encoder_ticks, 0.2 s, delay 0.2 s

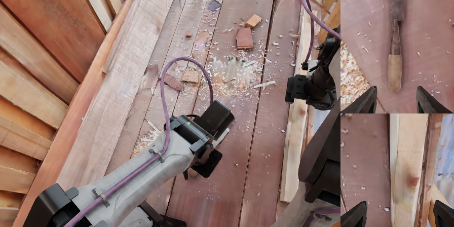R joints -8 122 96 -60 -1 -7, 420 -199 79, 7 0 -100, -1 -100 0, 67. L joints -27 76 43 -52 0 -5, 194 44 80, 8 -4 -100, -37 -93 1, 39. Camera 55 1 723, 36 22 -91, 27 -96 -13
1955,3438,3137,1369,2041,1963,67,1741,2910,2539,1458,2048,1990,39

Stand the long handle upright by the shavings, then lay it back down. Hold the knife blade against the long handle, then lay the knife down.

1956,3442,3143,1353,2042,1963,66,1741,2910,2536,1458,2048,1985,38
